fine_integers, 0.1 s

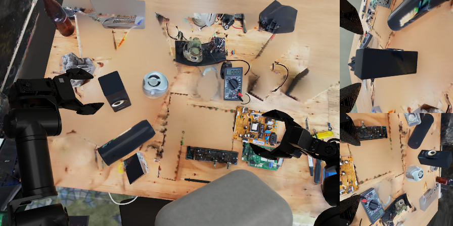R 306 -253 153, 53 57 -63, 80 -57 15, 92. L 520 206 176, 12 -71 -70, 98 21 -5, 92. Camera 164 49 1202, 23 -5 -97, -20 -98 0
30581,-25295,15325,-22862,-12848,-11840,9240,52006,20578,17559,15240,19302,-6977,9240

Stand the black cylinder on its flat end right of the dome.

31303,-22590,15164,-22175,-13749,-11685,9240,50096,22757,17661,15309,19404,-6970,9240
